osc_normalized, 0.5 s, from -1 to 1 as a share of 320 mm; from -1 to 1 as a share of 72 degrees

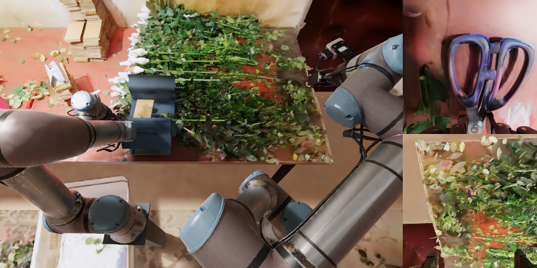R 378 -365 1214, 50 -1 -87, 1 100 -1, 88. L 459 451 813, 32 1 -95, -5 100 0, 25. Camera -127 3 1795, 47 2 -88, 4 -100 0

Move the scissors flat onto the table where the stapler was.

[0.000, 0.000, 0.000, 0.000, 0.000, 0.000, -1.00, 0.002, 0.001, -0.001, 0.000, 0.000, 0.000, 1.00]
